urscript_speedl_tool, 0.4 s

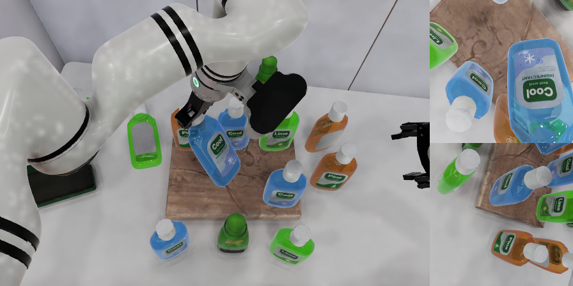R 292 479 238, -14 90 41, -26 -43 86, 57. L -36 521 338, -22 95 23, -68 2 -73, 30. Camera 764, 0 88 48, 100 0 0

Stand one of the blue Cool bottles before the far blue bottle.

speedl(in_tool([0.000, 0.000, 0.000, 0.00, 0.00, 0.00]), a=5) # right
rq_move(27) # right
speedl(in_tool([0.029, -0.051, -0.014, 0.64, -0.72, 1.16]), a=5) # left
rq_move(173) # left
